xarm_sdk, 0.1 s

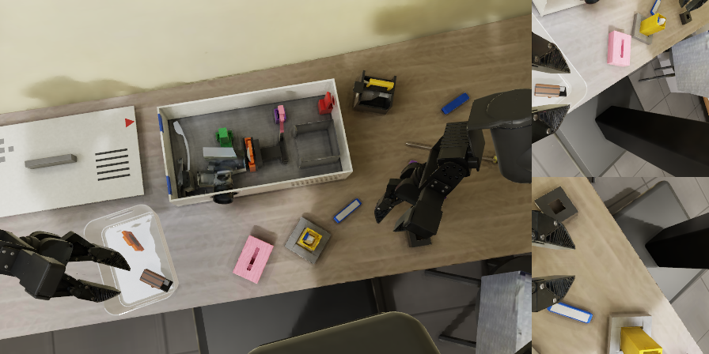R 234 -217 65, -35 26 -90, 60 80 0, 32. L 203 289 191, -33 -56 -76, -86 50 0, 38. Camera 202 34 990, 16 -3 -99, -16 -99 0
right.set_servo_cartesian([233.5, -217.4, 64.9, 180.0, -25.6, 143.4])
right.set_gripper_position(253)
left.set_servo_cartesian([202.7, 288.8, 191.3, 179.7, -40.2, -120.0])
left.set_gripper_position(299)

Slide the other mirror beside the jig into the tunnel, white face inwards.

right.set_servo_cartesian([251.8, -210.5, 60.7, 180.2, -29.8, 134.9])
right.set_gripper_position(254)
left.set_servo_cartesian([202.6, 288.7, 191.2, 179.6, -40.2, -119.9])
left.set_gripper_position(302)
